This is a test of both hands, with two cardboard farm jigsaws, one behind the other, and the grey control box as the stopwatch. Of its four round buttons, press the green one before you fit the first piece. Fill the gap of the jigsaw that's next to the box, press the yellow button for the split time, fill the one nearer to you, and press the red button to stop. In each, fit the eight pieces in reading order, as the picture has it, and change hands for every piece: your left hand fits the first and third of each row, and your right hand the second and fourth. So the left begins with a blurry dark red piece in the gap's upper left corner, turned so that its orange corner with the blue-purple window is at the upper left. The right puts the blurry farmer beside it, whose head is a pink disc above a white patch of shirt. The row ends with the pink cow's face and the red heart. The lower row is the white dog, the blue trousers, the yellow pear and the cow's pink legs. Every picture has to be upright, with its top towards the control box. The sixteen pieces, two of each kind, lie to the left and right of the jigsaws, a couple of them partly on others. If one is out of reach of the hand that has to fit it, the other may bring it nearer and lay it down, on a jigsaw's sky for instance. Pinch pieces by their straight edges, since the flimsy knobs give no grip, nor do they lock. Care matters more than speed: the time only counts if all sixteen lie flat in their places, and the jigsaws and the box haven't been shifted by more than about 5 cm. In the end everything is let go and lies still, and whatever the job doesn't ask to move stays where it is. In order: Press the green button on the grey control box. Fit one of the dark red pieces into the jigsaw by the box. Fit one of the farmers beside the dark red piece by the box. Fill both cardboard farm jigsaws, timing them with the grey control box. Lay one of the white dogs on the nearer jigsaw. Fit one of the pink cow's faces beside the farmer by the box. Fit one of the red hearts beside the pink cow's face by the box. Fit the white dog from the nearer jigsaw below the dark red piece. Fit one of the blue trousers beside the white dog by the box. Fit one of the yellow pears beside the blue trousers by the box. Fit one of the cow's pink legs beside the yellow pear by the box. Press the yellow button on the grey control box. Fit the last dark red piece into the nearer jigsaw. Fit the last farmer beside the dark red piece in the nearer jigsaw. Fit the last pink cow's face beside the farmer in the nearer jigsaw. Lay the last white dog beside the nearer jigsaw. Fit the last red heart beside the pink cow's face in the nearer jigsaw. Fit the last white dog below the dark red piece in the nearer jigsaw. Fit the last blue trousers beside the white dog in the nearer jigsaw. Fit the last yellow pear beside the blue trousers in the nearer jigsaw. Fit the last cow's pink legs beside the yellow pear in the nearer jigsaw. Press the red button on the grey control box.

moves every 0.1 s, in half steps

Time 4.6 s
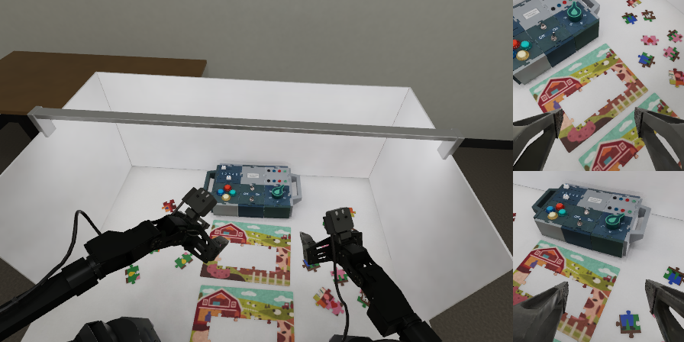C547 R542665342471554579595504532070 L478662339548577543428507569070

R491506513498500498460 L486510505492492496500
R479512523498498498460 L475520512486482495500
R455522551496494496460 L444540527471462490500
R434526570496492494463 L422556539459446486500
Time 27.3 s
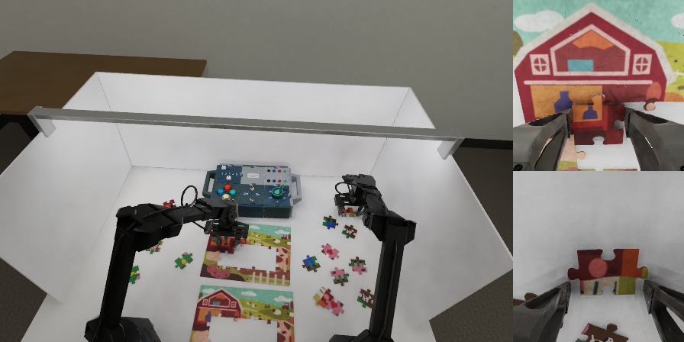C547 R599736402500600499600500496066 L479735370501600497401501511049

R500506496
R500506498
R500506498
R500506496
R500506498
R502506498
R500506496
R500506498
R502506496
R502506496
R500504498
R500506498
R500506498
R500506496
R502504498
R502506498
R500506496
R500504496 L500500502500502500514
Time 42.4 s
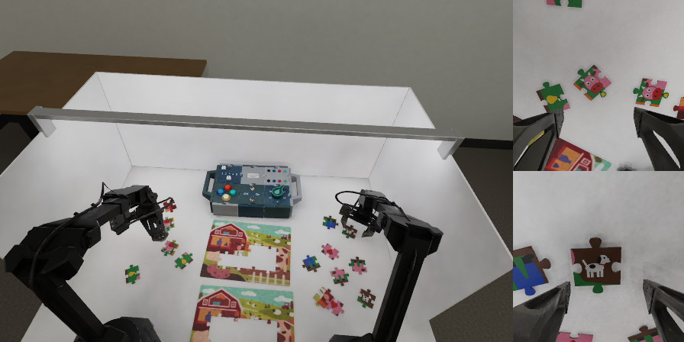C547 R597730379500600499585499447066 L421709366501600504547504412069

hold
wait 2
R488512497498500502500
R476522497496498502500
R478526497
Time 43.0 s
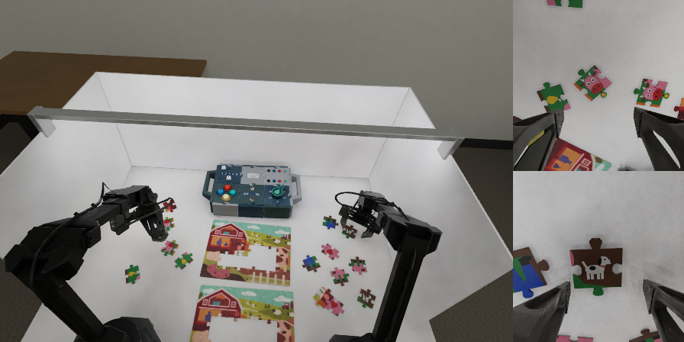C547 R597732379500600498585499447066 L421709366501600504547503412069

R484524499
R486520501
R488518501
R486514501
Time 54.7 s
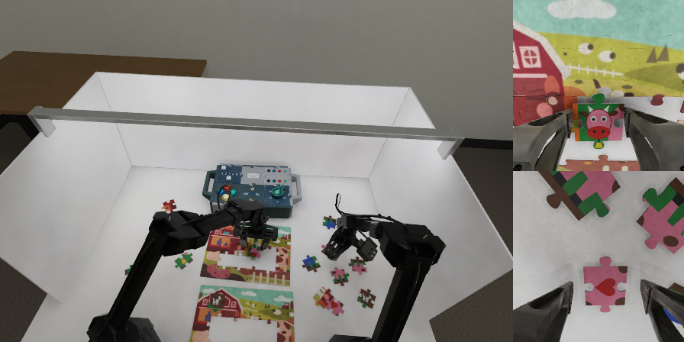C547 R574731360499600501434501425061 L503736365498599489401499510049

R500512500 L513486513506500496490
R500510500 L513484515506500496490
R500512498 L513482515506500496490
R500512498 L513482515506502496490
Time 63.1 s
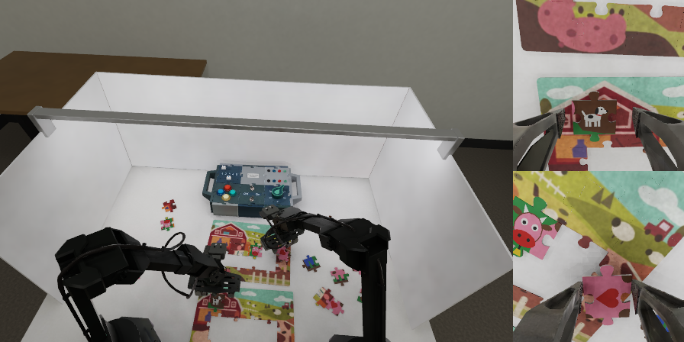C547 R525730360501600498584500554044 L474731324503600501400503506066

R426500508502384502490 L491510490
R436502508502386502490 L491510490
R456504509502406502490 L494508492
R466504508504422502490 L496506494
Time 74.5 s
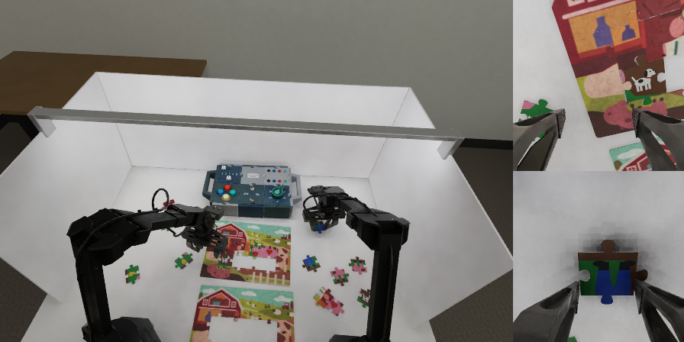C547 R563729382501600496597500523049 L459726355501600493408504539065

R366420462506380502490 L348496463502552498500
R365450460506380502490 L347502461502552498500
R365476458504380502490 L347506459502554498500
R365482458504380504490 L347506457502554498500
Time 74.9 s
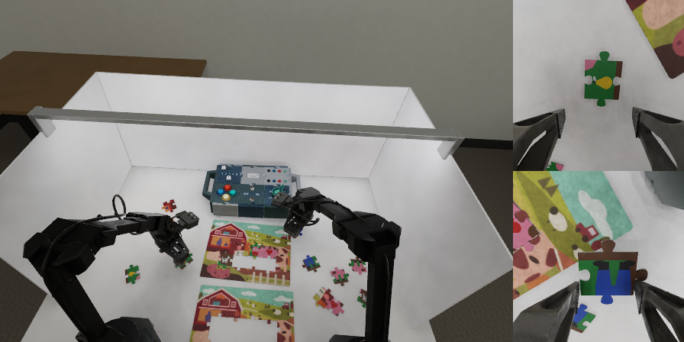C547 R540723374502600497554501584049 L433725351501600496428503570065

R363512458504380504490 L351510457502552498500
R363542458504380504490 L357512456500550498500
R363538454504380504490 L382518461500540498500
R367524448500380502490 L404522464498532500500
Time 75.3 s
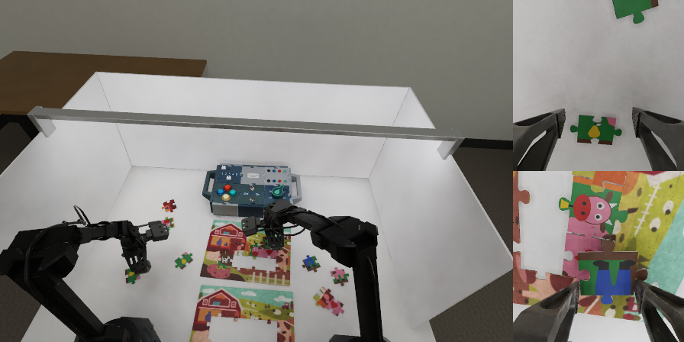C547 R517728367501600500481500598049 L408726346500600499453501588065

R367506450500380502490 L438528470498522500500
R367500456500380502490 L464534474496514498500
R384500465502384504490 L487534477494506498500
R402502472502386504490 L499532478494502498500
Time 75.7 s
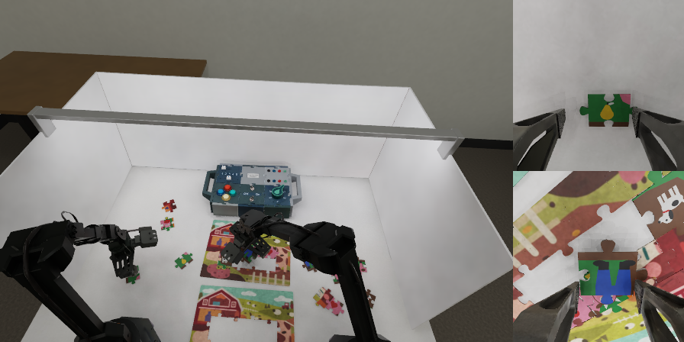C547 R497730359501600500419501558049 L401729345499600500461499592065

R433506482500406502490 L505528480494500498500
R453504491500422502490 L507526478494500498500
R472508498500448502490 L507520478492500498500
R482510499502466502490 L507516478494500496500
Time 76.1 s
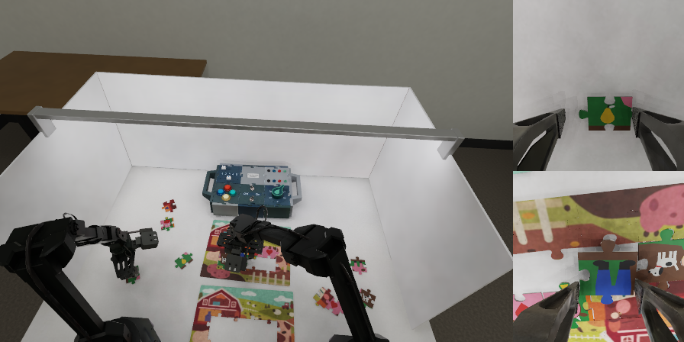C547 R491732356501600500402501518049 L401731345499600500462499592065

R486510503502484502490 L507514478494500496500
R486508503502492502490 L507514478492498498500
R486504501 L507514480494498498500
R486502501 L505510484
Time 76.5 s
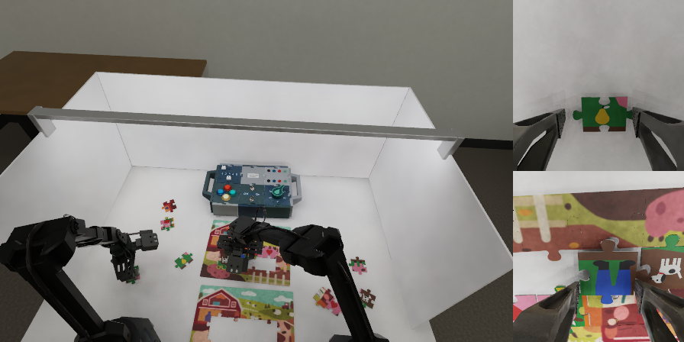C547 R490734357501600500401501514049 L401732344499600499461501592065

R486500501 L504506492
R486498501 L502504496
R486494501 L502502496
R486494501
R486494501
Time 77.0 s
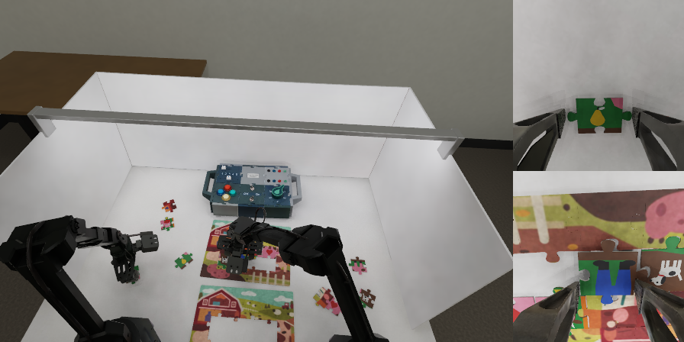C547 R490735356501600500401500514049 L401733342500600498461502592065

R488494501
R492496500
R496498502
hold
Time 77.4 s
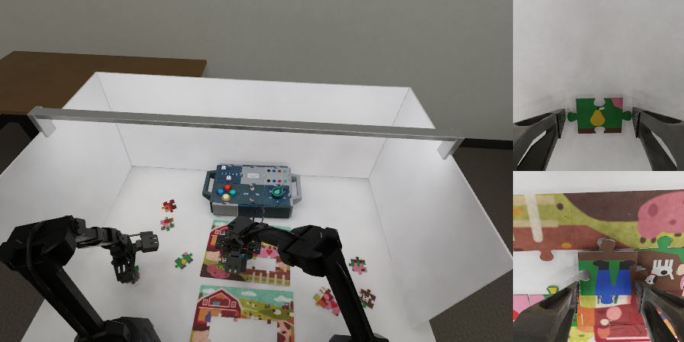C547 R489734357500600501401500513049 L401733342500600498461502592065

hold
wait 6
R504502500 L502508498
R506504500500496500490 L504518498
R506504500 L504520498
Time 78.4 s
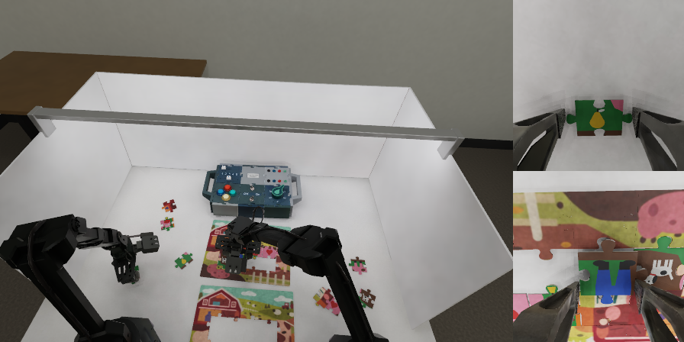C547 R488734357500600501401500511049 L401734342500600498461502592065

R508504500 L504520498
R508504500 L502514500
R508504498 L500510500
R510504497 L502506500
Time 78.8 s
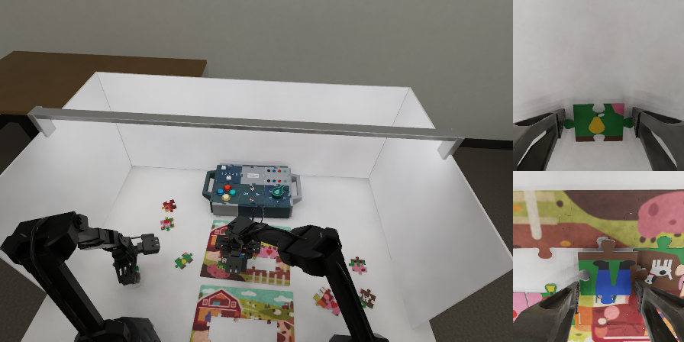C547 R488735357500600501401499510049 L401736342500600498461502592066

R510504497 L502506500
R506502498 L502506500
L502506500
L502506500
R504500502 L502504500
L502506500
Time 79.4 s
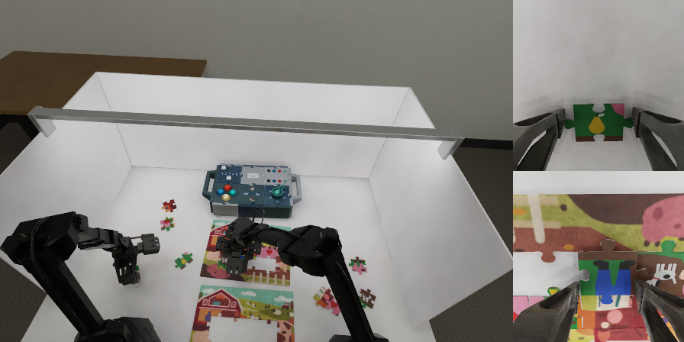C547 R489735356500600501401500510049 L401736342500600498461502592066

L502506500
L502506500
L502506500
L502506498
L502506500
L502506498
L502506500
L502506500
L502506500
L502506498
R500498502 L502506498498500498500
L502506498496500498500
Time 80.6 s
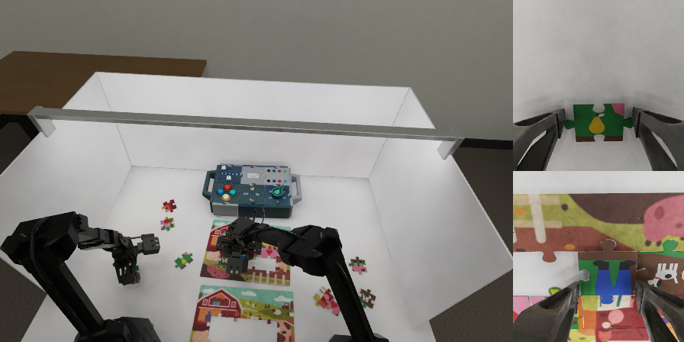C547 R489735356500600501401500510049 L402736342500600498462502592066

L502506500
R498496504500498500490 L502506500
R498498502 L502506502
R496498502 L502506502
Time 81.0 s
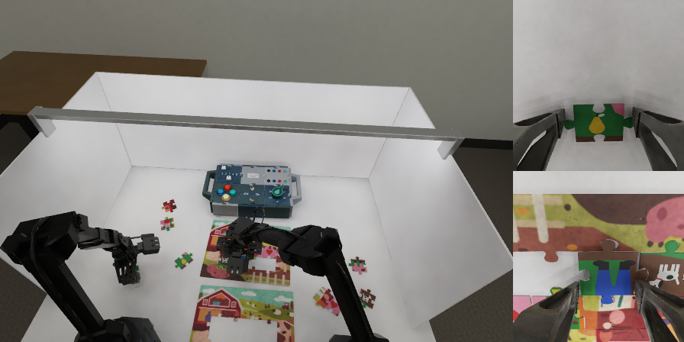C547 R490735356500600500400500510049 L402736342500600497462502592066

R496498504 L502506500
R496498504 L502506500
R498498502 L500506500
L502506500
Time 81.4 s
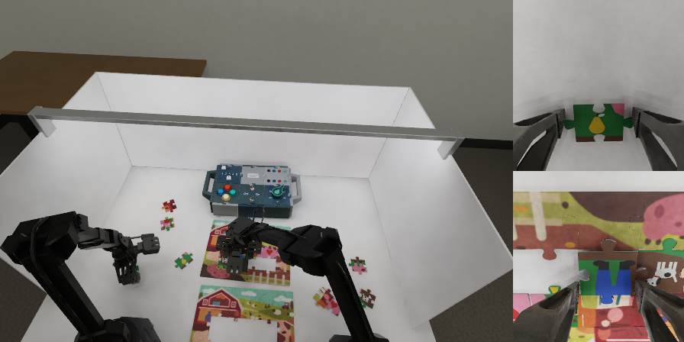C547 R489735357500600501400500510049 L402736342500600497462502592066

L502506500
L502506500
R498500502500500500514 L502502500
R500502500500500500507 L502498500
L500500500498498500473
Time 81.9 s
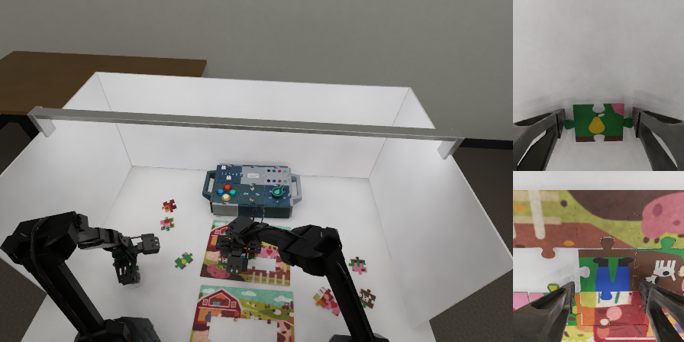C547 R489735357500600501400500510057 L402736342500600497462503592061

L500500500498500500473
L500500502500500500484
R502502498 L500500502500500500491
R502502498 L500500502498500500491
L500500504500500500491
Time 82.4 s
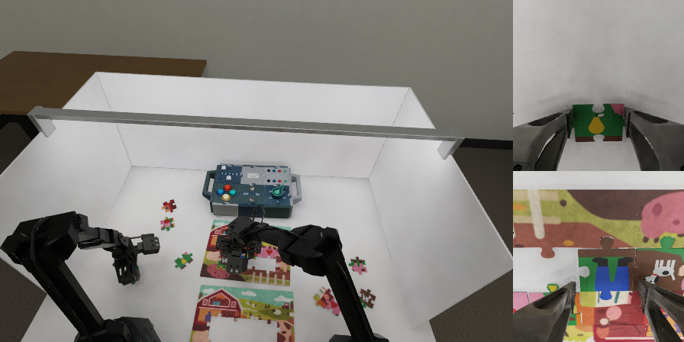C547 R489735357500600501400500510056 L402736342500600496462504592049

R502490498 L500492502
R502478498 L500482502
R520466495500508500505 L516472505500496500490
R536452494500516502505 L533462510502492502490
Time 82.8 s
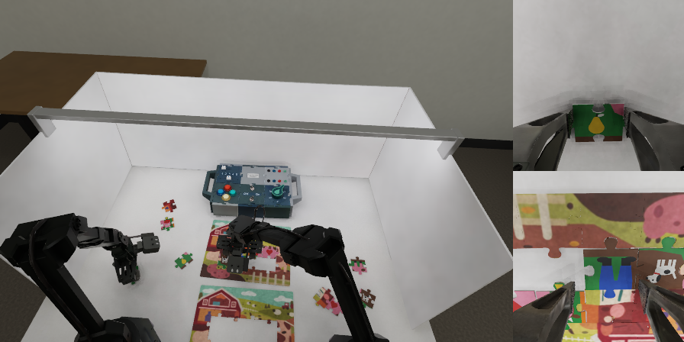C547 R491732356500600500401500512059 L403734341501600495459505591049

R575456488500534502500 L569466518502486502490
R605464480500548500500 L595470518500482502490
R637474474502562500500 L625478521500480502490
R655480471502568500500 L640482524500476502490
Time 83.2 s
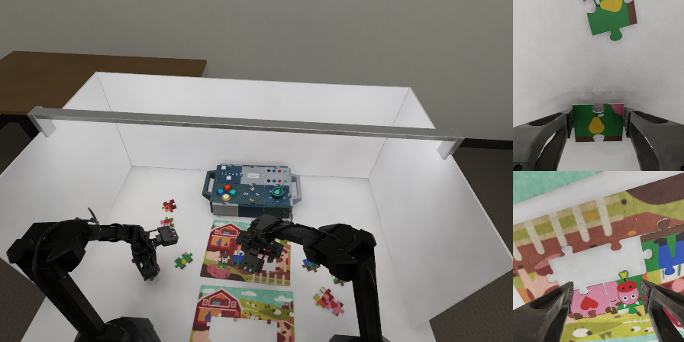C547 R510727352500600500409500542060 L420730343500600493447506584049

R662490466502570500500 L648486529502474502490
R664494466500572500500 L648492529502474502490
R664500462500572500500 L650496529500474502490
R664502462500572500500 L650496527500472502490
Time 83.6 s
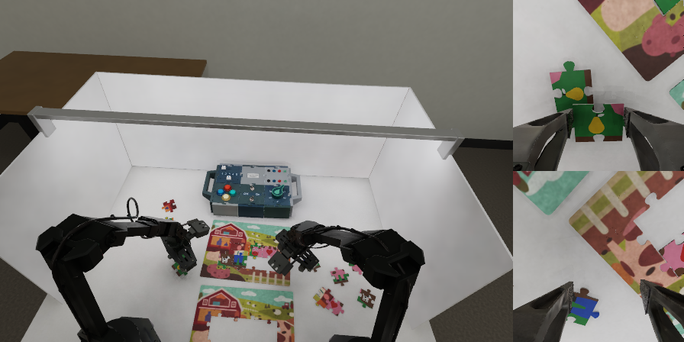C547 R539725347500600501436499577060 L446729347500600492431506573049

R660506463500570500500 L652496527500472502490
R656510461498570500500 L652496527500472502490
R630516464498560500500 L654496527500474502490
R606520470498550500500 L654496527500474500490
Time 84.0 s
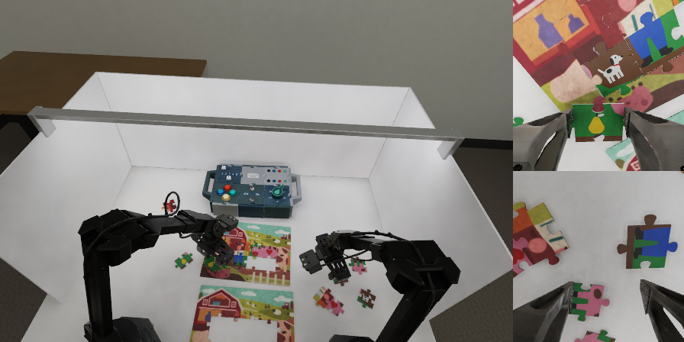C547 R566727342500600501472499596060 L472730350499600490419505558049

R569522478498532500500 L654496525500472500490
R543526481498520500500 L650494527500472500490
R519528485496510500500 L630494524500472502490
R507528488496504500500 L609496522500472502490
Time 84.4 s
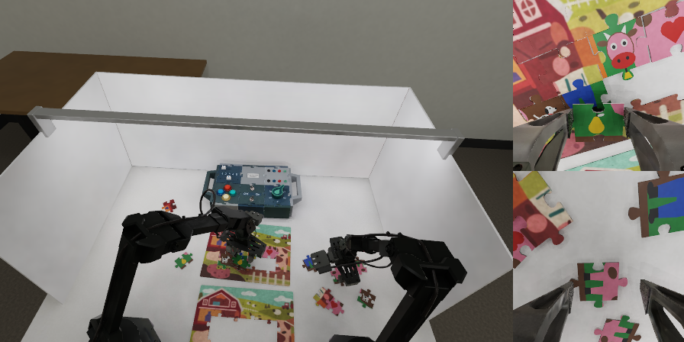C547 R573729341500600502483498598060 L495731353499599488409504541049

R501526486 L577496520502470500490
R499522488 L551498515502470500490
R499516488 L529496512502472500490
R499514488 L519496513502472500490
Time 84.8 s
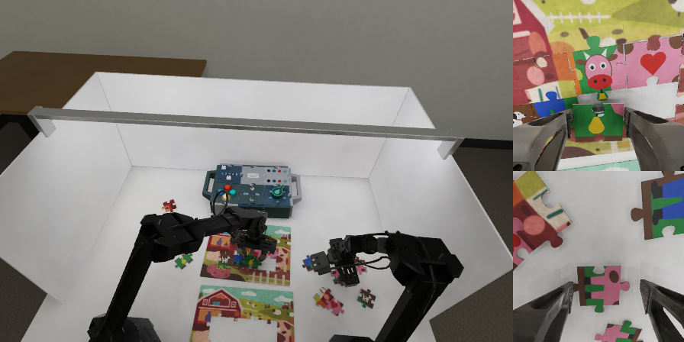C547 R573731341500600502483498598060 L501733354499599487403502525049

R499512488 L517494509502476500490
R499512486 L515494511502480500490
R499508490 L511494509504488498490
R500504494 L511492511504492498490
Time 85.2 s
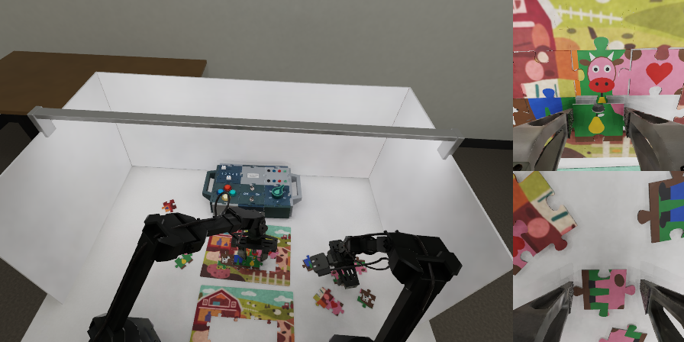C547 R573732340500600501483499599060 L502735354499599486401500512049

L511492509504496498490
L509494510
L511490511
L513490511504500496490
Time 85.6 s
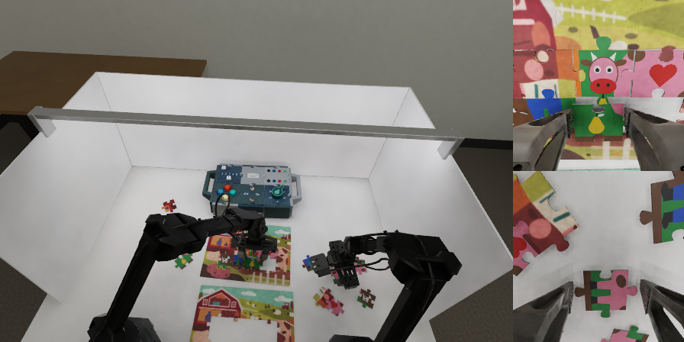C547 R573732339500600500483500599060 L502736354498599485401500511049

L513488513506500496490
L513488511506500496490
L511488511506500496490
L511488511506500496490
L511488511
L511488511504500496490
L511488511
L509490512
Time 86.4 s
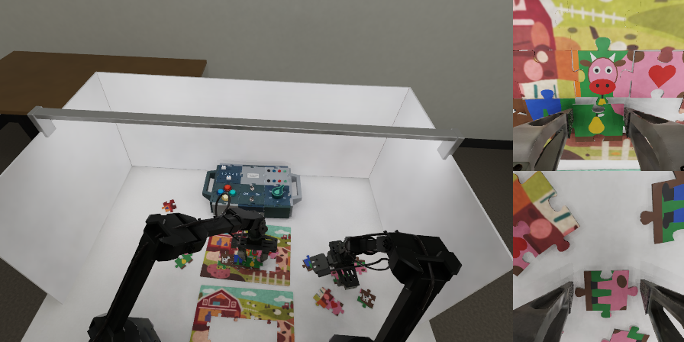C547 R573732339500600500483500599060 L502736354499599485401500510049

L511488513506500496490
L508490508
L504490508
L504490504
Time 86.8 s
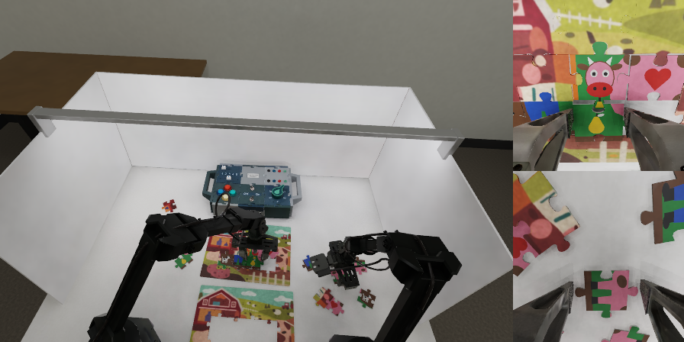C547 R573733339500600500483500599060 L503735355500599487401501510049

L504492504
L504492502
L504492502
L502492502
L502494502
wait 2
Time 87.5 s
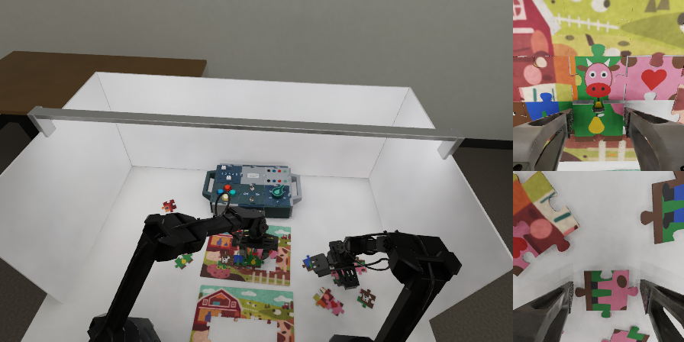C547 R573733339500600500483500599060 L503735355500599487401501510049

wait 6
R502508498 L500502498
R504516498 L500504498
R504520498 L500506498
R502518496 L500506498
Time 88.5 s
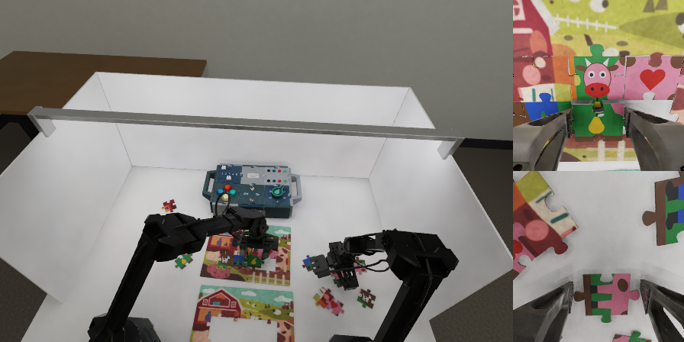C547 R573735339500600501484499599060 L503735355500599488401502511049

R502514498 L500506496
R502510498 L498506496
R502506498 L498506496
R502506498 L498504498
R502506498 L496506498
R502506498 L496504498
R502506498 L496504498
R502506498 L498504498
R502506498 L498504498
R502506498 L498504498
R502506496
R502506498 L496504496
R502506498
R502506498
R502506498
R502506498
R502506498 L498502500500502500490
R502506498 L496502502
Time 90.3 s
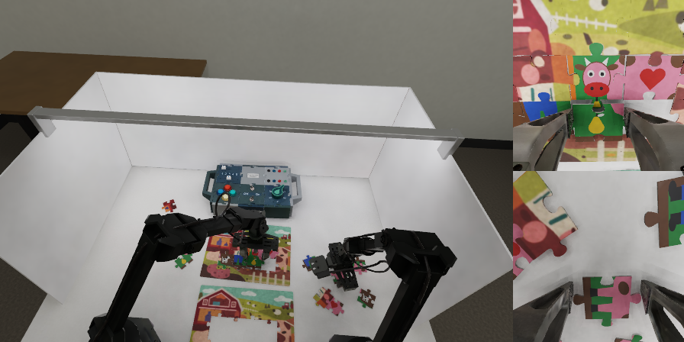C547 R573736339500600501484499599061 L503735355501599488401502510049

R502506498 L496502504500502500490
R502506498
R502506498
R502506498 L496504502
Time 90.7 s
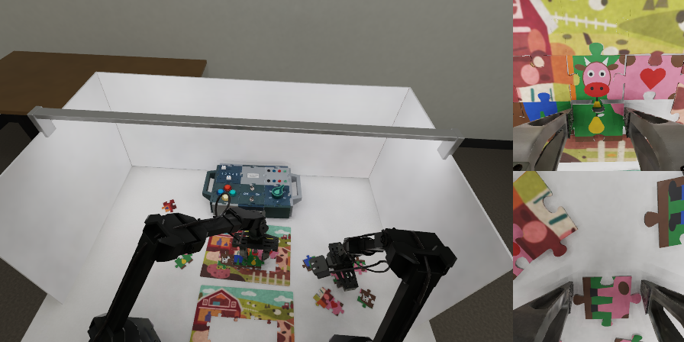C547 R573736339500600501484499599061 L503735355501599488401502511049

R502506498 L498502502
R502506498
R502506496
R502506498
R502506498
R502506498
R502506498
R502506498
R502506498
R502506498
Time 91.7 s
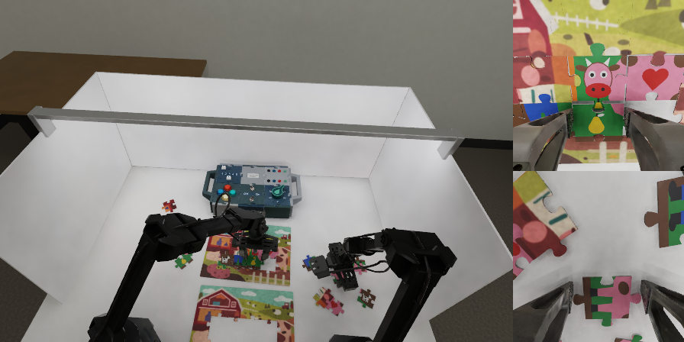C547 R573736339500600501484499599061 L503735355500599487401502512049

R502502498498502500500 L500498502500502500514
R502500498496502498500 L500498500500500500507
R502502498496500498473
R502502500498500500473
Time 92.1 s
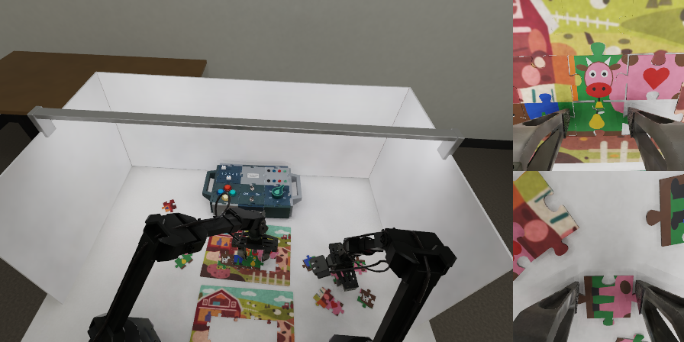C547 R574736339501600500484500599047 L503735355500599487401501512056

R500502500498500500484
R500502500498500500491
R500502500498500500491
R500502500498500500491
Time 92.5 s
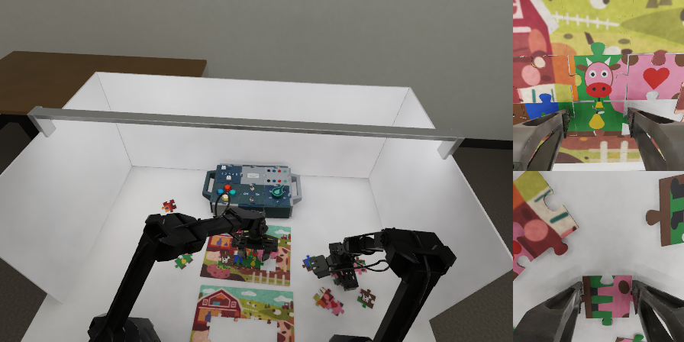C547 R574736339501600499484501599044 L503735355500599487401501512056

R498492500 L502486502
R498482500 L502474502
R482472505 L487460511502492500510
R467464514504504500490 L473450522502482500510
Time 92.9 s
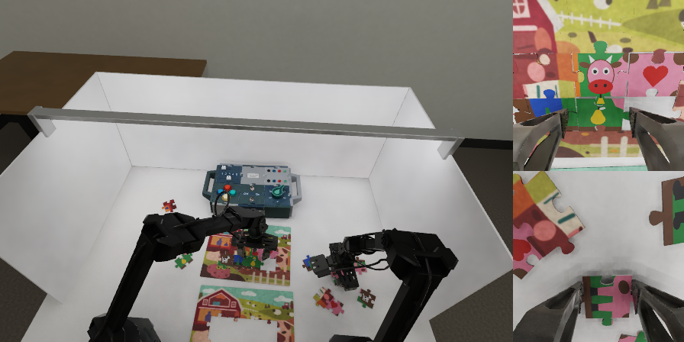C547 R573734338501600497486503599044 L502732356500599487400501510062

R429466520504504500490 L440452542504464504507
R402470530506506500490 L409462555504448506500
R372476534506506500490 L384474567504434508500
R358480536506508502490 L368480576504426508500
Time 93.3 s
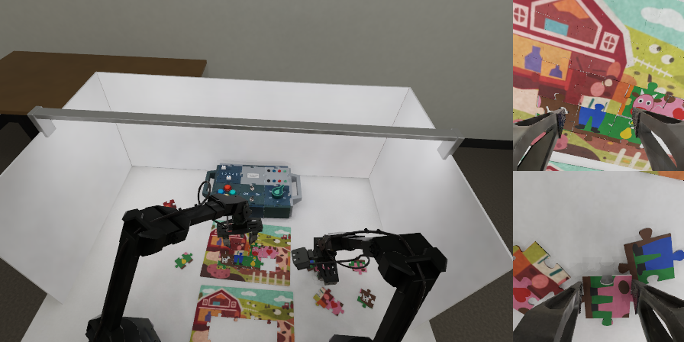C547 R556730342501600498492502600044 L487727367501599490403498476065

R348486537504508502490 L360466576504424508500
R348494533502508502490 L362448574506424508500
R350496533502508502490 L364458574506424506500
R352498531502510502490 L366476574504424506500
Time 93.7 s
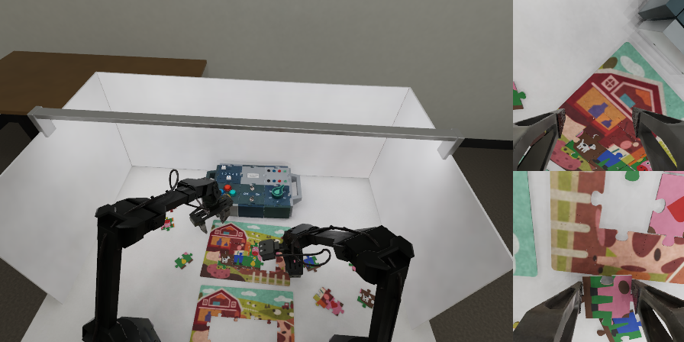C547 R531730347501600498499502600044 L462721381501600493426496433065

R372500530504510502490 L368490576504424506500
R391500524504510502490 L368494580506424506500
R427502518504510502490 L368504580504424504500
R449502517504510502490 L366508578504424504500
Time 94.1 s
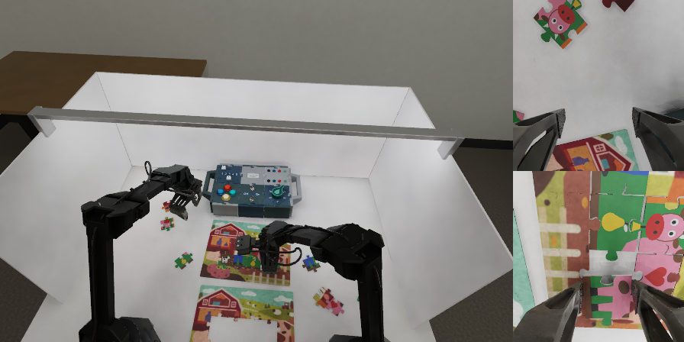C547 R515731349501600498507501600044 L438720395501600498466498406065

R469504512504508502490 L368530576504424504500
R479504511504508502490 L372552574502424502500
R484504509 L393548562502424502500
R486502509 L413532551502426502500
